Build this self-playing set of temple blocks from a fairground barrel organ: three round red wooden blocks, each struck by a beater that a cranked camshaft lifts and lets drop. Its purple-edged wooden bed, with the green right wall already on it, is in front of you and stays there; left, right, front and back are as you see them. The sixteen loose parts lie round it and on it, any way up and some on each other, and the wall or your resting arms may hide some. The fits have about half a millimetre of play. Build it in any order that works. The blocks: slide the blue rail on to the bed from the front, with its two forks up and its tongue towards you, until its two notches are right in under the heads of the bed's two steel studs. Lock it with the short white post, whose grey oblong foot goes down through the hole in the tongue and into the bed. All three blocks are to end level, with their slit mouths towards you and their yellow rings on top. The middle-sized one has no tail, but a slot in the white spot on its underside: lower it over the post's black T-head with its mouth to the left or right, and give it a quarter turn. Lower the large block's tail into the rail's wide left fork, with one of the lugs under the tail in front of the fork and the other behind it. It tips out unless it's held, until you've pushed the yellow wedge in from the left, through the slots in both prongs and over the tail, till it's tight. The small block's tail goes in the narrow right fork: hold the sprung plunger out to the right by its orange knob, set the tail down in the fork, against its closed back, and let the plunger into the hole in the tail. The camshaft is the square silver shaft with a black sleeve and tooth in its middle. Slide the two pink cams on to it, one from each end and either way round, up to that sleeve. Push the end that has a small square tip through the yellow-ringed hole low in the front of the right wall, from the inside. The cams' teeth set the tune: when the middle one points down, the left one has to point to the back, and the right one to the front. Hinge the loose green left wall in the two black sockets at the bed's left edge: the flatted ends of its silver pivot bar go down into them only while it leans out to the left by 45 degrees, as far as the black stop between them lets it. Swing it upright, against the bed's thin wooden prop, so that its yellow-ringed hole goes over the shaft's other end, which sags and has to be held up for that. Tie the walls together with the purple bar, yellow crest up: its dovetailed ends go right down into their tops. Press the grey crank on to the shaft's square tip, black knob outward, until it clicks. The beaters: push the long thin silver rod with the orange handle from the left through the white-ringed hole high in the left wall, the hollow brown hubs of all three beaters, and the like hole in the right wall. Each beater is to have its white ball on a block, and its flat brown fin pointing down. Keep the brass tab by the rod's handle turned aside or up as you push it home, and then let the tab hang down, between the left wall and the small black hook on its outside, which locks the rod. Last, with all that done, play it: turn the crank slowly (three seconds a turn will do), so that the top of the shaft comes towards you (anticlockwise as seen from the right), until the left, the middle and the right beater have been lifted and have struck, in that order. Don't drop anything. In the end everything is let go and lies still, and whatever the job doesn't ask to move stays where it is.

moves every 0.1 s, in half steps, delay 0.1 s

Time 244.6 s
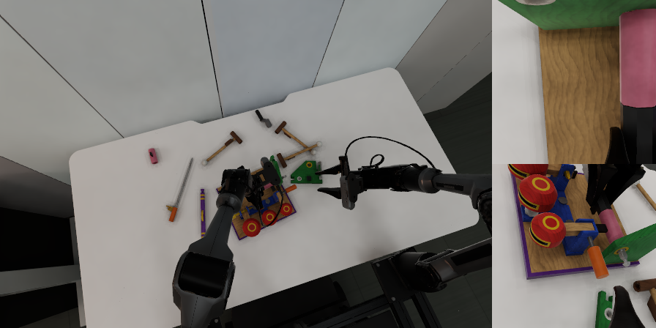C573 R556694295419557514486459590044 L510718293523597510543499410022

L505500504
L506500502
L506500502
L506500502
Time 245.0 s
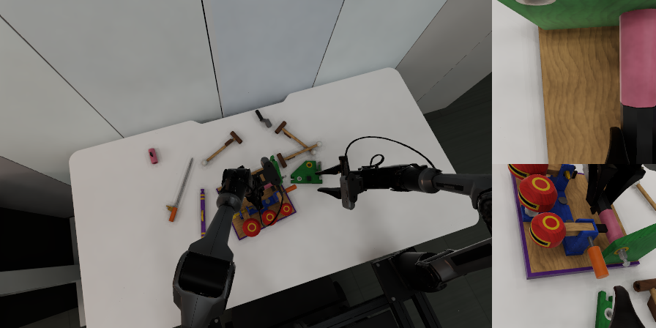C573 R556694295419557514486459590044 L510718293522597510543499410022

L506500502
L506500502
L502500501
L499500497500500500490
L498500499500500500523
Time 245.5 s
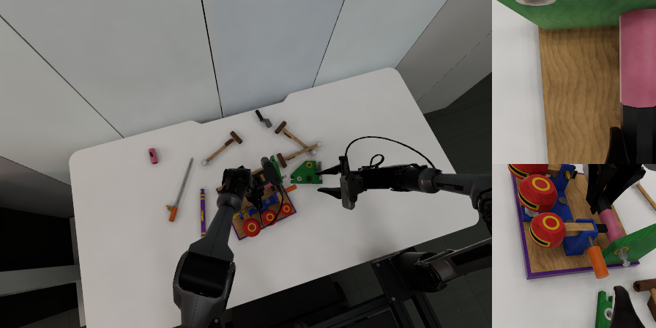C573 R556694295419557514486459590044 L510718293522597510543499410022

L498500499500500500523
L499500497500500500519
L494500498
L492502499
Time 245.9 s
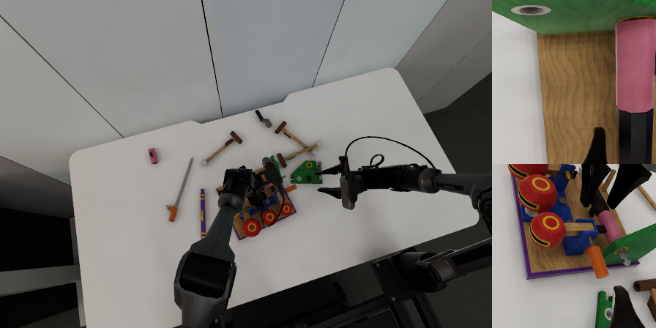C573 R556694295419557514486459590044 L511718293522597510543500409043

L492502497
L492502497
L494502498
L494502498
L496500499
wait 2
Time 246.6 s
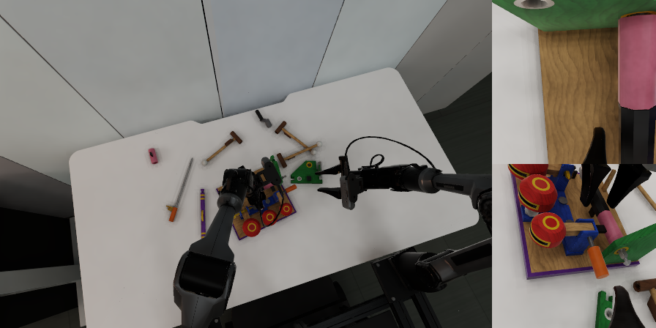C573 R556694295419557514486459590044 L510718293522597510543500410044

hold
L496486499
L492472499
L481456500502494501500
L473448504502492501500
L456460519508480503500
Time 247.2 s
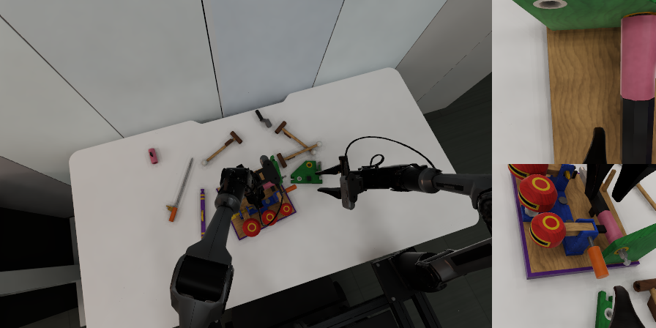C573 R556694295419557514486459590044 L509714294523597512545501411044

L438478534511470504500
L426490544513462505500
L419494551518460504500
L442494539513470505500
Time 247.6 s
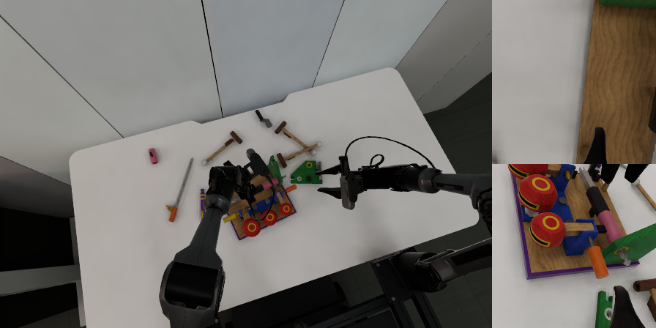C573 R556694295419557514486459590044 L500710298519596520559505419044

L442492539514470503500
L435490541516468501500
L448492535515474501500
L439488536516472501500
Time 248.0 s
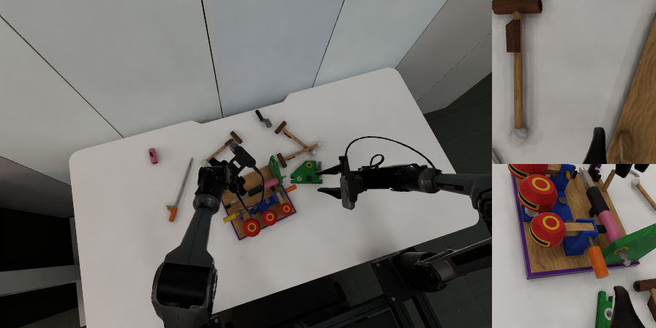C573 R556694295419557514486459590044 L490710304514595529572511431044

L431486540519468500500
L447486533516474501500
L438484534519472500500
L429482535522468499500
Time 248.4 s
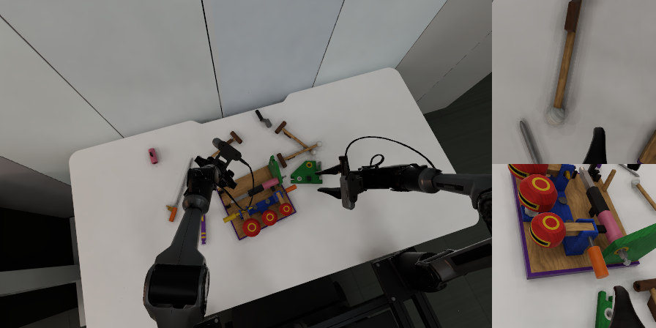C573 R556694295419557514486459590044 L481709309508592538582516445044

L445484530517474499500
L438482534520472498500
L429482535522470497500
L444484527520476496500
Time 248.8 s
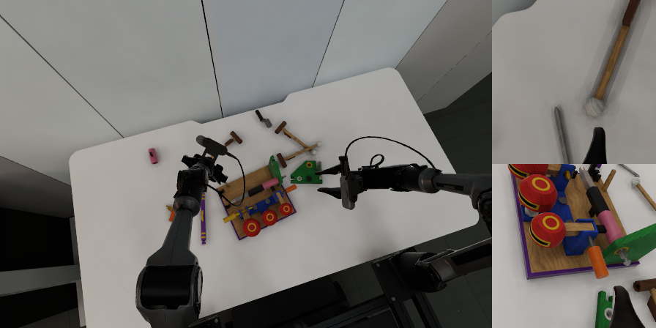C573 R556694295419557514486459590044 L471708313502588547590519461044

L438484527521474494500
L428484531523470493500
L447484526520478496500
L440488526523476495500
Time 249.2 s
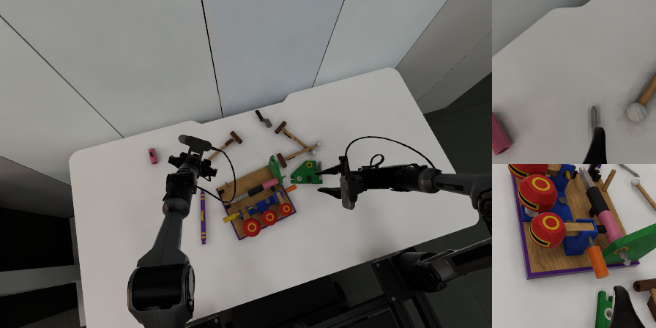C573 R556694295419557514486459590044 L461706317497582556596519478044

L430494525526472492500
L449498521519480494500
L441506518522478491500
L432512519525476489500
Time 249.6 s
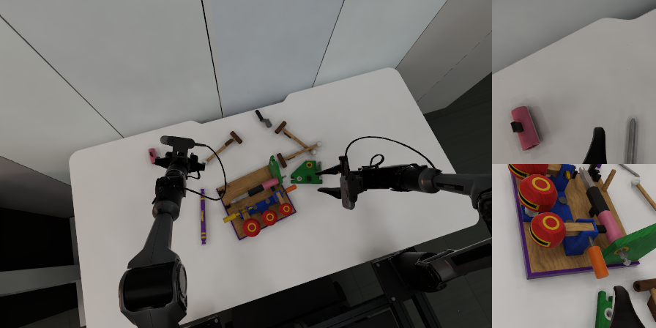C573 R556694295419557514486459590044 L451705321491576565598517494044

L424524518530472487500
L419532515533470484500
L442526510525478488500
L448532503522482491500
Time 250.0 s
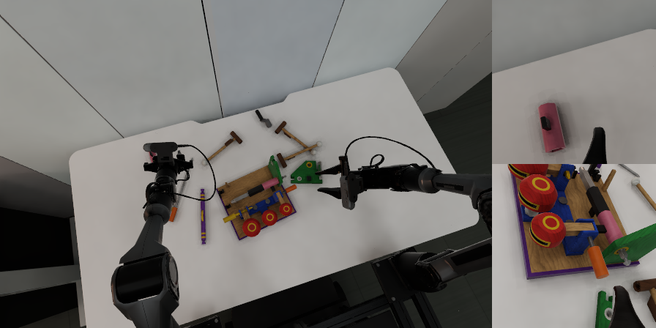C573 R556694295419557514486459590044 L439709322485566573599510512044

L451538502522482493500
L448542499523480493500
L465530499516486495500
L468522495514488496500
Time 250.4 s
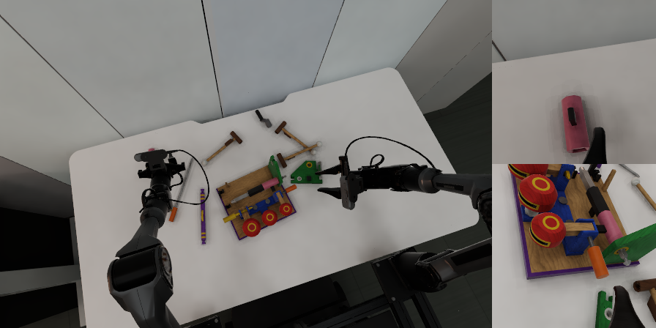C573 R556694295419557514486459590044 L431716322480559578597504522044

L472516495513488498500
L472518495513488498500
L475520494511490498500
L479516495509492499500
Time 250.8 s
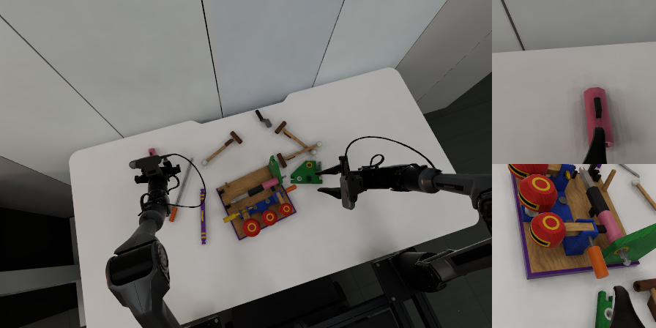C573 R556694295419557514486459590044 L426719321475555580596501529044

L482512496507494498500
L486510497507494498500
L487512495507494498500
L487512495507494498500
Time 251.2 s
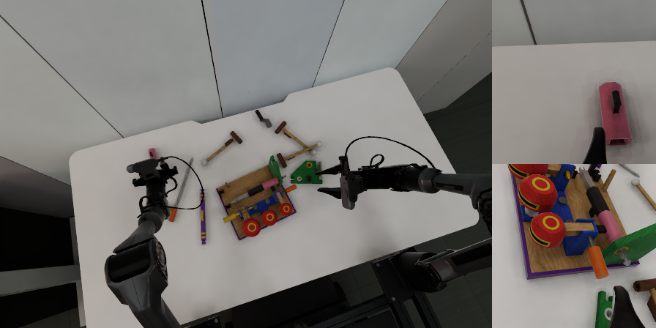C573 R556694295419557514486459590044 L423721320472552581595500533044

L489512496507494498500
L492508499505496498500
L496504501
hold
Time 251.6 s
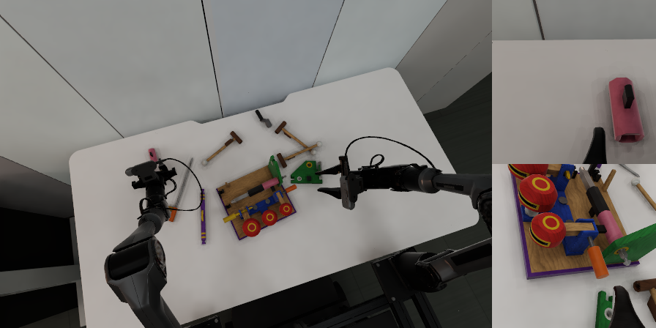C573 R556694295419557514486459590044 L421722319471551581594498535044

hold
hold
hold
hold
hold
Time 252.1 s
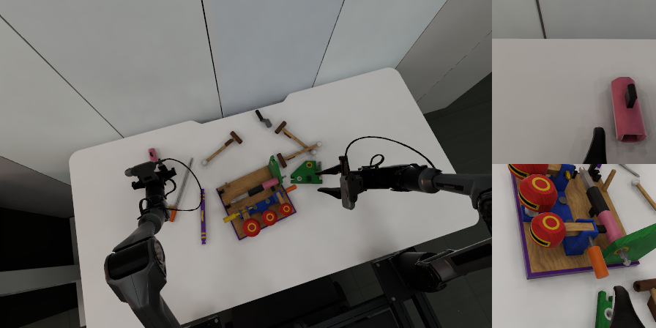C573 R556694295419557514486459590044 L421722319470551581593498536044

hold
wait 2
L500502506
L498504512
L497504514
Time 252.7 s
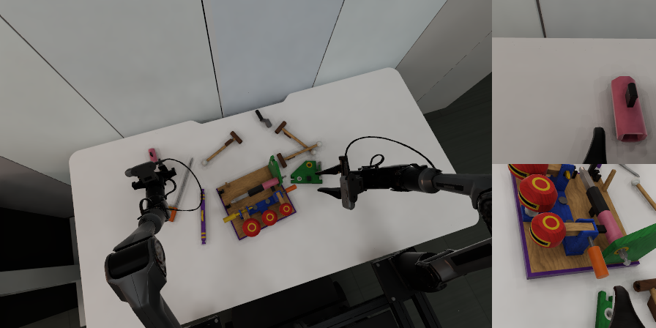C573 R556694295419557514486459590044 L421723319470550581593497536044

L497504514
L497506514
L499510515
L499510515
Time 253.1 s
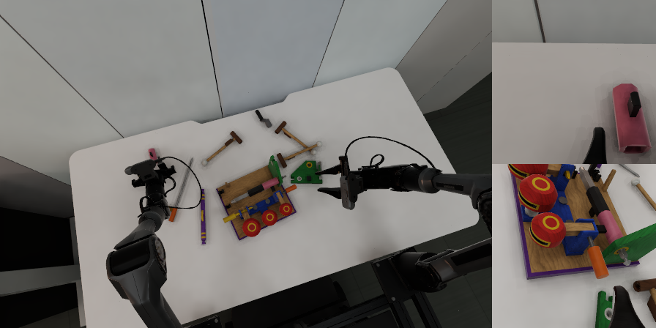C573 R556694295419557514486459590044 L420723321470549582593497536044

L499510515
L499510515
L499510515
L499510516
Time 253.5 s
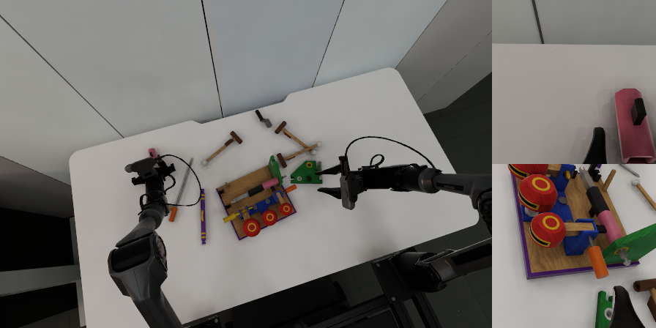C573 R556694295419557514486459590044 L419725324470549582593497536044

L499510515
L499510515
L499510515
L499510515
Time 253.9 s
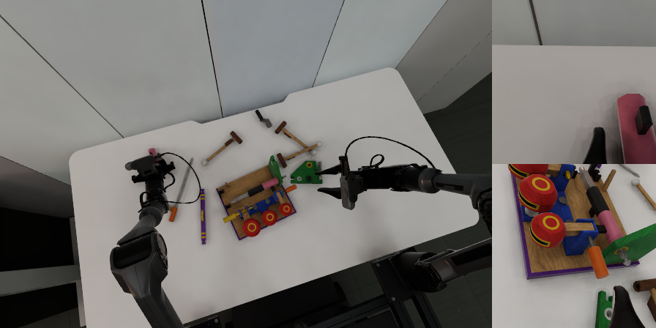C573 R556694295419557514486459590044 L418726326470549582593497536044

L502508511
L502504507
L503502503
L506502502
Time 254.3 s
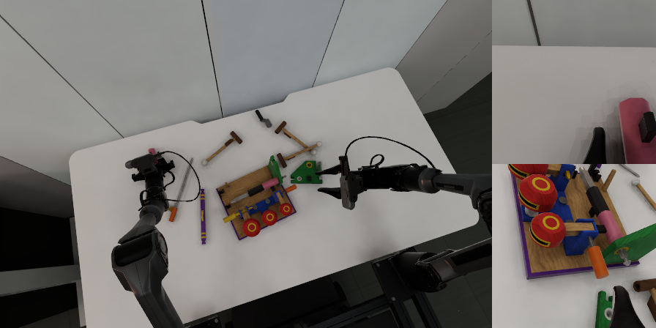C573 R556694295419557514486459590044 L418727327470549582593497536044

L506502502
L504502501
L506500502
L503500503
L503498503
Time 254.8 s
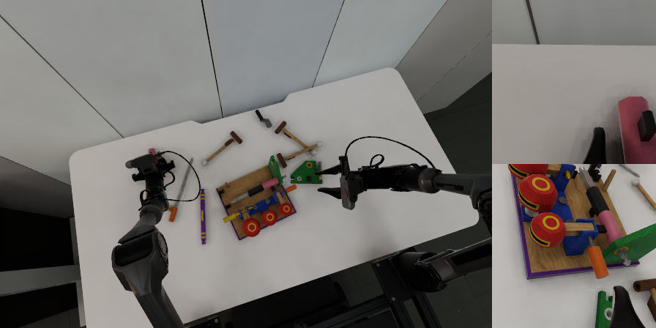C573 R556694295419557514486459590044 L418728327470550581593497536044

hold
hold
hold
L498500499500500500460
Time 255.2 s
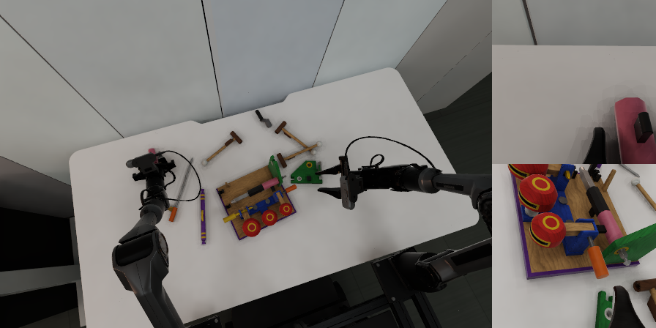C573 R556694295419557514486459590044 L418728328471550581593497535044

L500500500500500500460
L500500500500500500471
L498500499500500500480
L500500500500500500480
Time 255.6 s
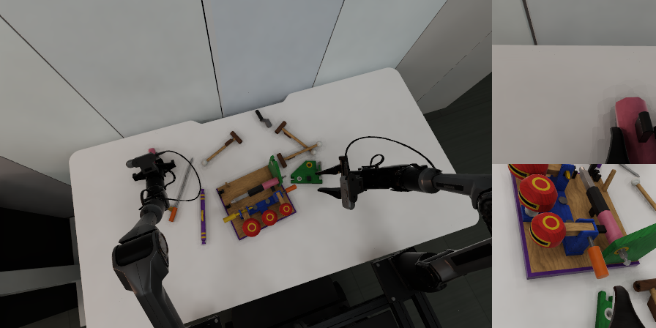C573 R556694295419557514486459590044 L418728328471550581593497535021

L498500499500500500480
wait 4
L500488500
L500474500
L504460499497504503490
L508448496494506504490
L518456491487514513490
L528470486479522518490
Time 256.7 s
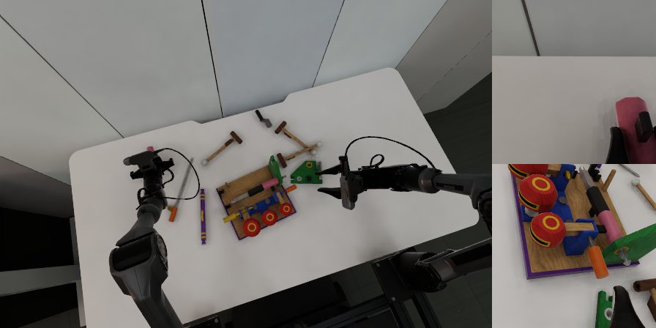C573 R556694295419557514486459590044 L418722327471552581594499534021

L536484481473528524490
L539490477470530526490
L538490475468532525490
L537488472468532525490
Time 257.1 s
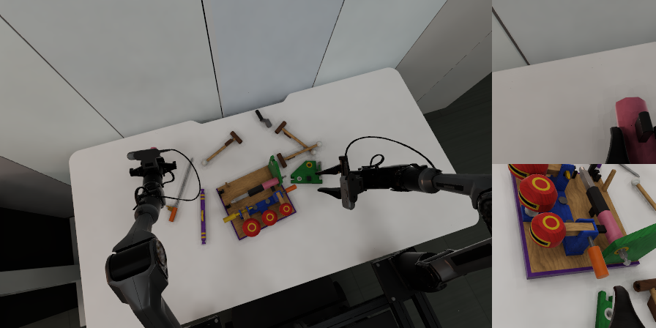C573 R556694295419557514486459590044 L423719325476560577597514520021

L536488470470532526490
L535488465469534528490
L532490462469534528490
L531490460470534526490
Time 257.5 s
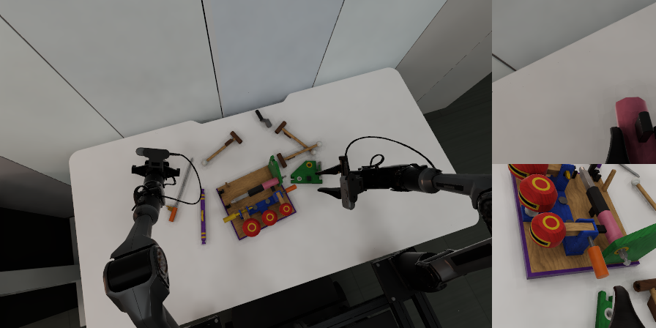C573 R556694295419557514486459590044 L427717320480569570596529498021

L529488459470534526490
L527488457470534526490
L524488453470534526490
L523488451471534524490
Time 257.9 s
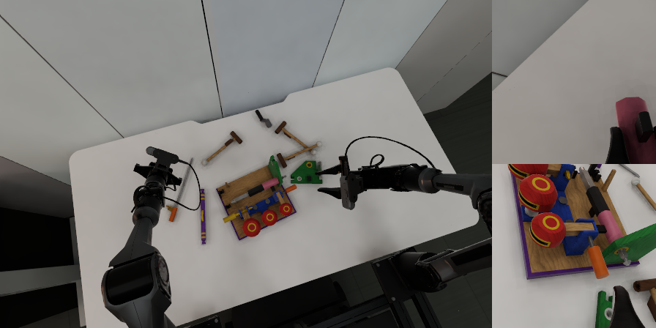C573 R556694295419557514486459590044 L431715313482577561588540475021

L520488448471534524490
L521490446470534521490
L519492443470532521490
L516494442470534521490
